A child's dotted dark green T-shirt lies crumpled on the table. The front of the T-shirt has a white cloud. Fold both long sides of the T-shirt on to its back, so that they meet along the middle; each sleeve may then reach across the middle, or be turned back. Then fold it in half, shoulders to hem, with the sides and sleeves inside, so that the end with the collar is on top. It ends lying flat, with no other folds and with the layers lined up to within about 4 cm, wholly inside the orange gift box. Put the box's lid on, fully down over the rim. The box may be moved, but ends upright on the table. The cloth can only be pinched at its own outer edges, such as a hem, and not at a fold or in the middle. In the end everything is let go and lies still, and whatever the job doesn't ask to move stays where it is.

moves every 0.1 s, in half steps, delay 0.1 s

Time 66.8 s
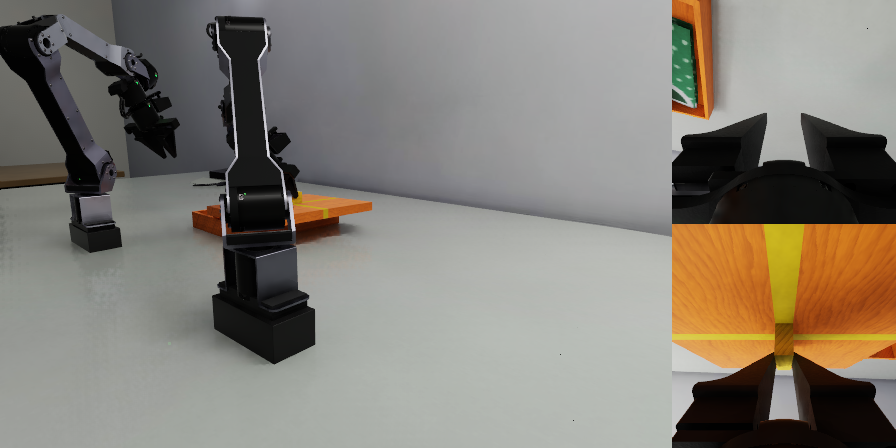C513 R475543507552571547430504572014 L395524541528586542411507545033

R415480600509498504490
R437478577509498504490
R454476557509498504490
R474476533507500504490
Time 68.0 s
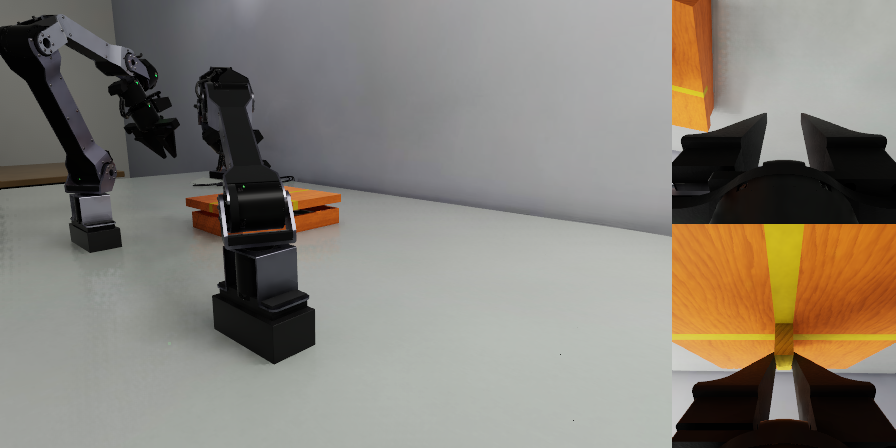C513 R460541525551570549430502571014 L395524541528586542411507545033

hold
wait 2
R504508507496502501490
R508514514490502501490
R506518513492502500490
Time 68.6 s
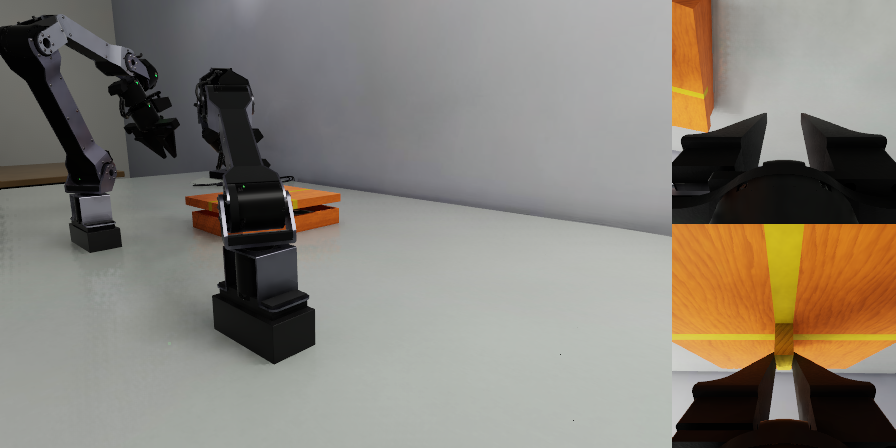C513 R459541525551571548430502571014 L395524541528586542411507545033

R507518508
R505510494
R503502482
R502506485506500500490
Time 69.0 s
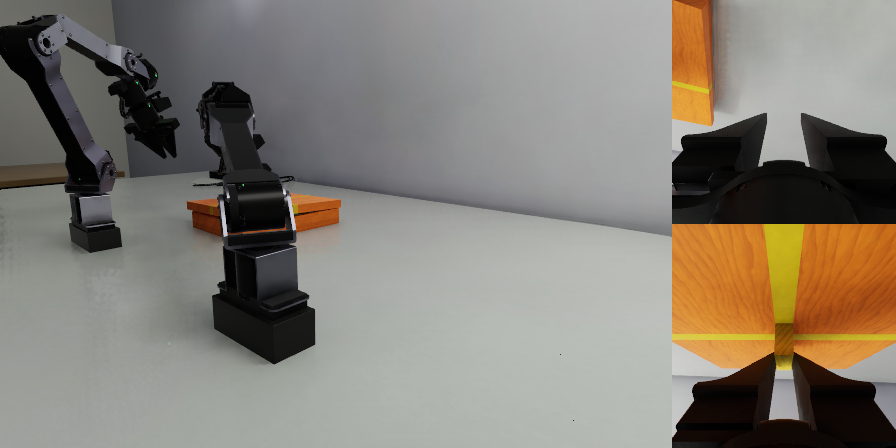C513 R460545526551573546430504572014 L395524541528586542411507545033

R501514489510500499490
R504516491506500498490
R502520491
R499518498
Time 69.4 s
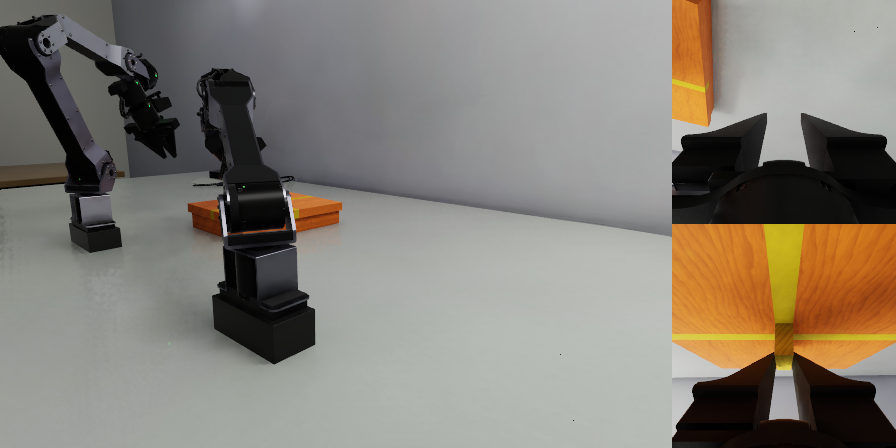C513 R461546524551571549430500572014 L395524541528586542411507545033

R500510500
R500514500
R500516500
R500514500
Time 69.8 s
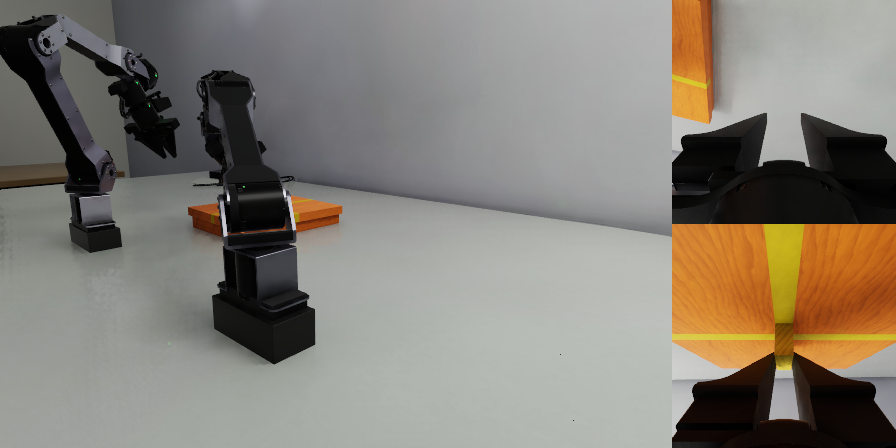C513 R461548524550571549430499572014 L395524541528586542411507545033

R500510500
R499506498
R499506498
R499506498
R499506498
R499506498
hold
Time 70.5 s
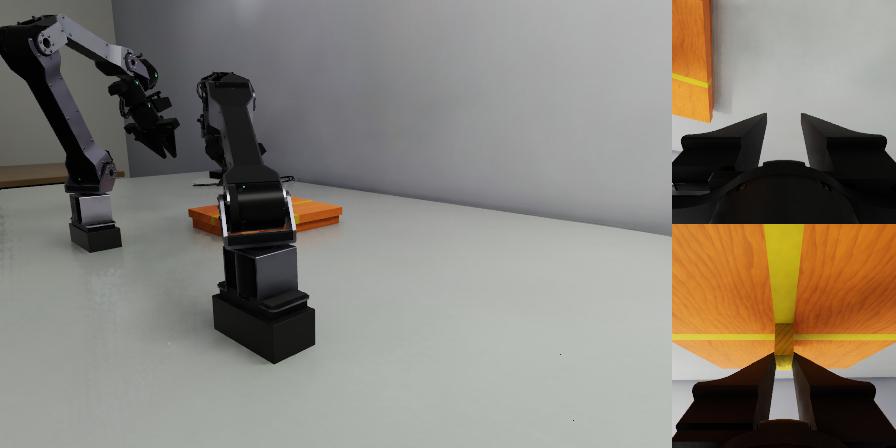C513 R461549524551570550431499572014 L395524541528586542411507545033

hold
hold
R500502500500500500530
R498500499500500500530
R498500499500500500522
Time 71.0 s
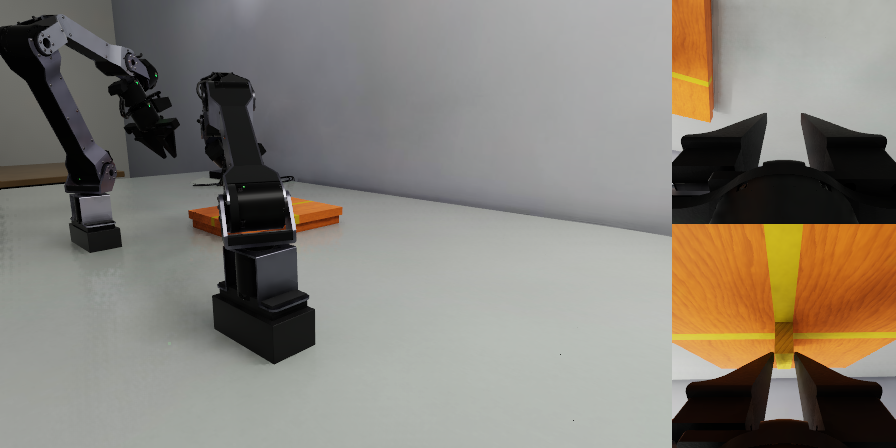C513 R461549525551570550431499572029 L395524541528586542411507545033

hold
R496486493
R493474490
R486436479
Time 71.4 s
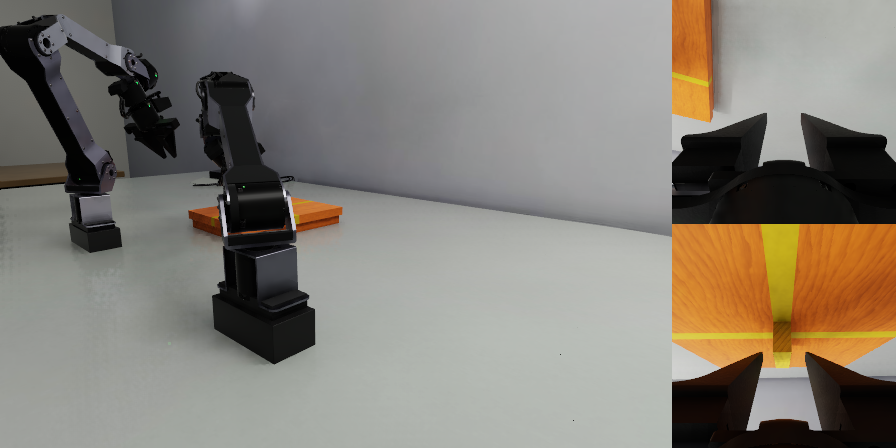C513 R460548524551570550430499572042 L395524541528586542411507545033

R482412468
R493400460
R502404458
R511434466
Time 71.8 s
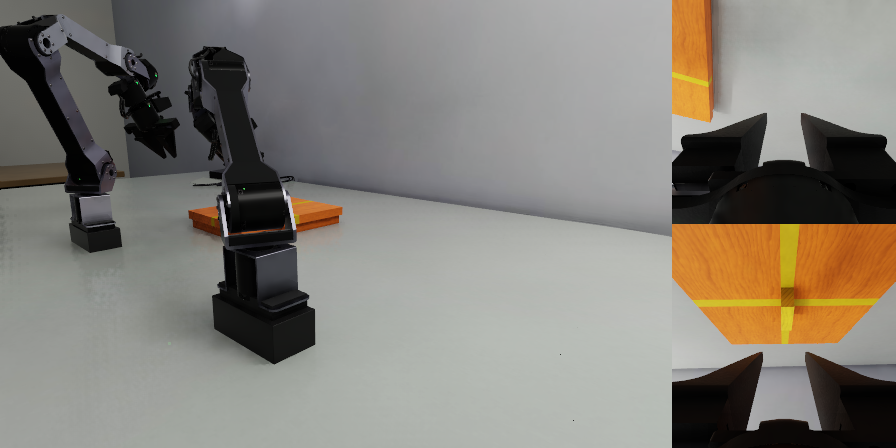C513 R457532518550570551430498571042 L395524541528586542411507545033

R507462475
R504488486
R502500491
R503502495
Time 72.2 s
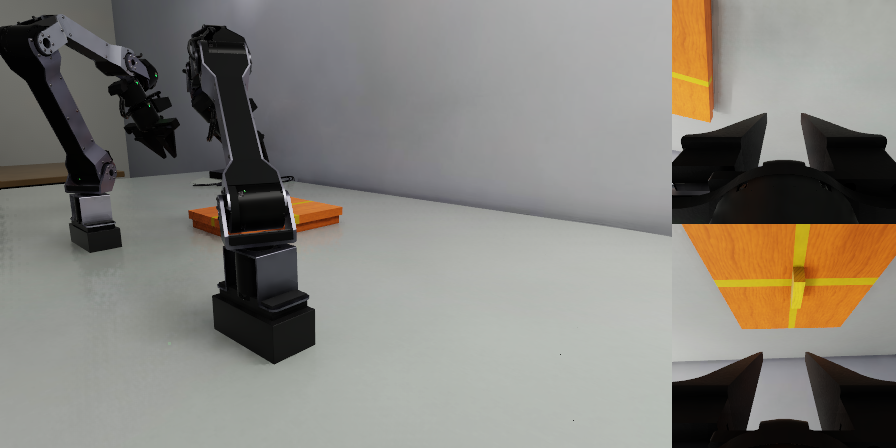C513 R458524515550570551430498571042 L395524541528586542411507545033

R503504497
R501502498
hold
hold
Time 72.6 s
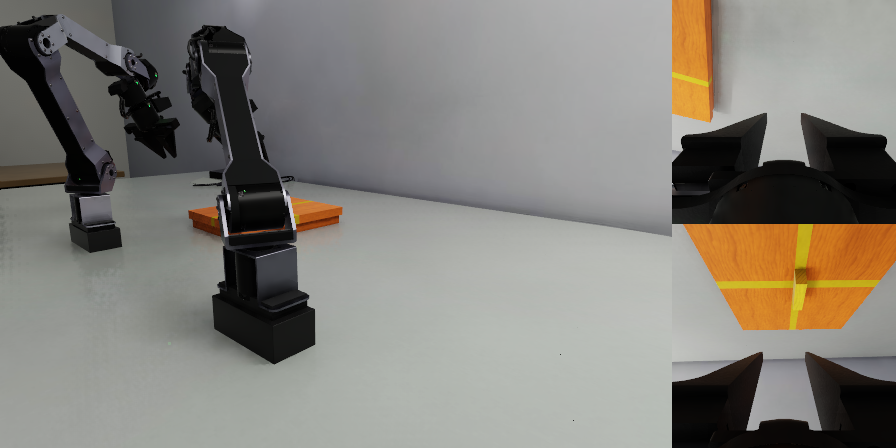C513 R458525514550570551430498572042 L395524541528586542411507545033

hold
hold
hold
hold
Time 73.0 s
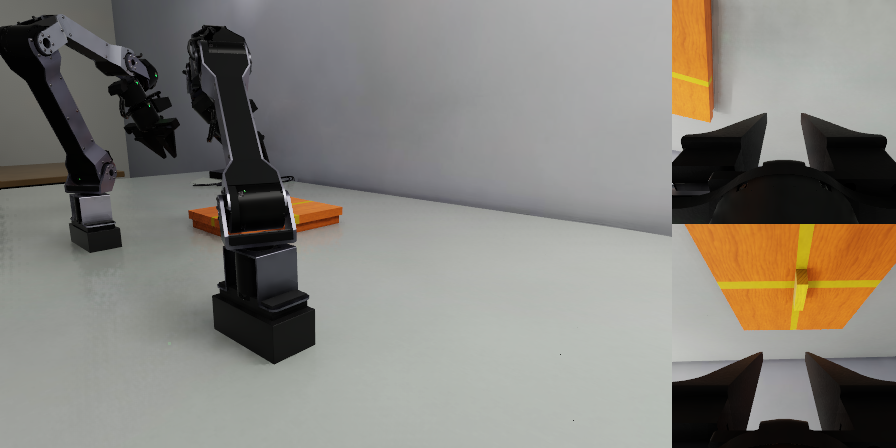C513 R458525514551570550430499572042 L395524541528586542411507545033

hold
hold
hold
hold
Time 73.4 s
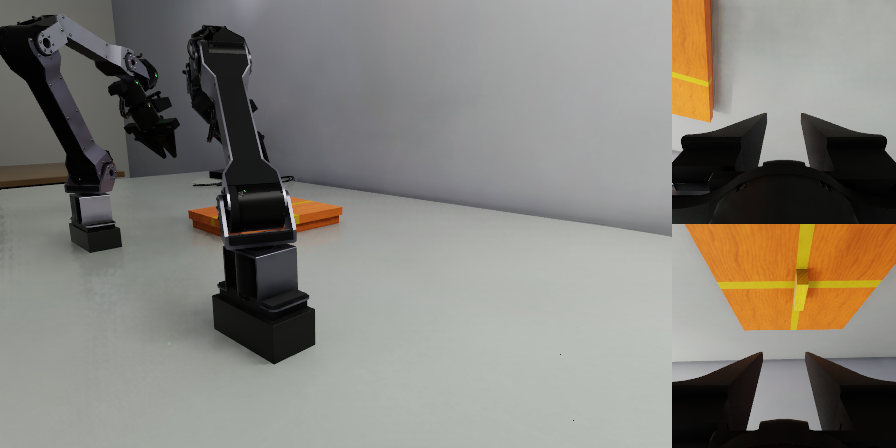C513 R458525514551570550430499572042 L395524541528586542411507545033

hold
hold
hold
hold
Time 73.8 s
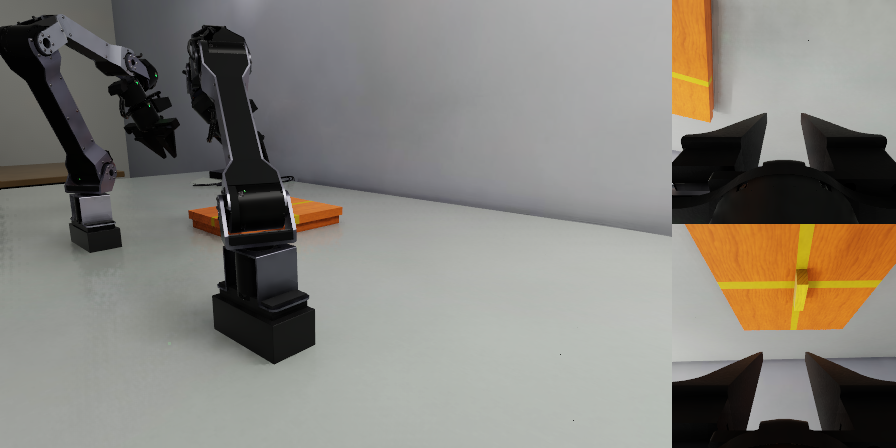C513 R458525514551570550430499572042 L395524541528586542411507545033

done
